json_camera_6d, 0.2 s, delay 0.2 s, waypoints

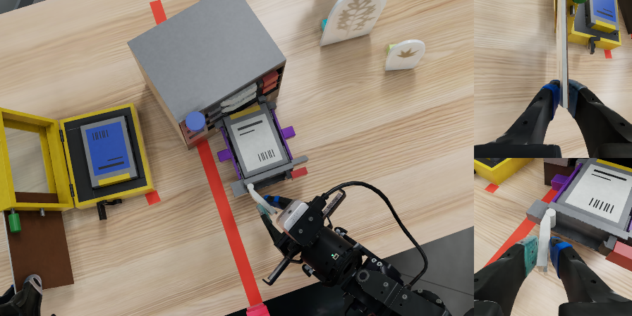R 40 67 760, -68 -49 55, 66 -74 15, 8. L -278 168 700, 12 -59 80, 88 -30 -36, 4. Camera 817, 0 -22 -98
{"right": {"position": [0.040, 0.067, 0.760], "rotation": [-0.331, -0.459, -0.824, 0.656, -0.740, 0.148], "gripper": 0.008}, "left": {"position": [-0.278, 0.168, 0.700], "rotation": [-0.454, -0.747, -0.485, 0.883, -0.305, -0.358], "gripper": 0.004}}

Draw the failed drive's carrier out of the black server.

{"right": {"position": [0.041, 0.068, 0.761], "rotation": [-0.297, -0.501, -0.813, 0.729, -0.669, 0.146], "gripper": 0.000}, "left": {"position": [-0.278, 0.168, 0.700], "rotation": [-0.458, -0.744, -0.486, 0.881, -0.308, -0.359], "gripper": 0.000}}
